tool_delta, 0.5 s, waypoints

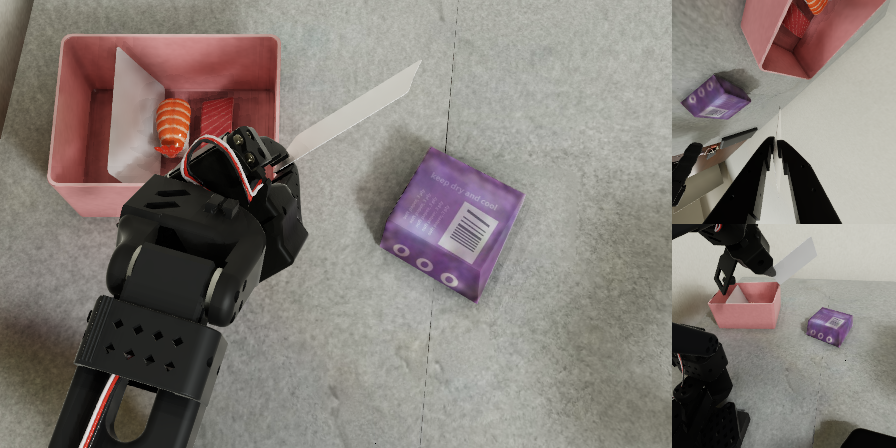R -37 531 246, 21 70 68, -56 -49 67, 1. Camera 675, 0 94 35, 100 0 0

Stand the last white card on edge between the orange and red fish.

R542531501511550414499
